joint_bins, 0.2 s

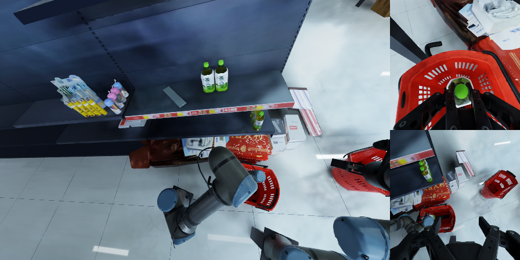R joints -74 -55 -112 -79 83 15, 373 -367 1023, 45 -1 -89, -1 -100 0, 87. L joints -128 -142 -113 -34 113 -128, 338 5 401, 2 51 -86, 100 -8 -2, 32. Camera 71 4 1596, 42 35 -84, 38 -90 -19

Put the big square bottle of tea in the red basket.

128 128 128 128 128 128 255 126 101 142 137 125 117 29
